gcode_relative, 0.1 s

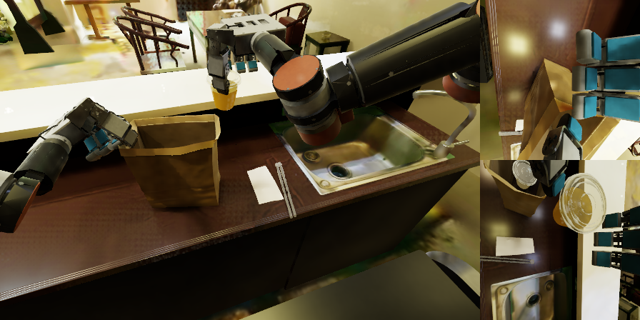R 661 -167 352, 14 0 -99, -80 59 -11, 69, tips -99 -50 145, -126 -150 145, -87 -149 140, -57 -161 136. L 625 97 240, -1 -50 -86, 84 47 -28, 0, tips -102 77 127, -76 78 102, -50 90 94, -25 104 83. Base. Head -18 42. Camera 124 -17 583, 71 -23 -67, -31 -95 0

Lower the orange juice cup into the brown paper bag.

T1 G91 G1 X-9.9 Y13.2 Z14.6 A-0.2 B-0.5 C1.6 S66.7
